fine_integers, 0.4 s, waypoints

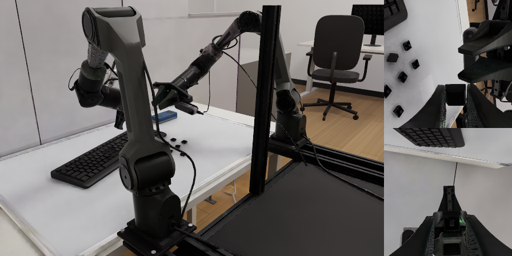R 320 -24 170, 0 93 -38, -99 -6 -15, 24. L 314 47 180, 12 -90 -42, -14 -43 89, 15. Camera -427 667 480, 61 -70 -36, -75 -66 0
32046,-2422,16957,-15856,13404,8986,2393,31364,4667,18018,20055,-709,2115,1514

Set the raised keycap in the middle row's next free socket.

31810,-2603,17039,-15801,13465,9040,2443,31221,4786,18092,20057,-664,2097,690
